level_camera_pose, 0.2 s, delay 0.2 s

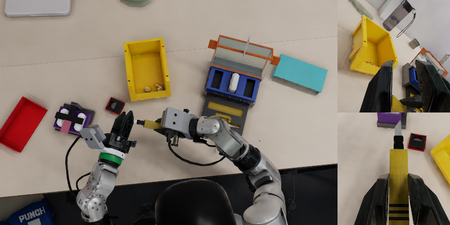R -30 837 192, -85 50 16, 17 -2 99, 20. L -105 769 204, 28 9 96, 69 -71 -14, 24. Camera 930, 0 96 26, 100 0 0
R492709298415550516517498599020 L474692301528509596569429486024

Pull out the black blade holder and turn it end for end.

R493699306408531525525498597000 L479691303530503595559421484024
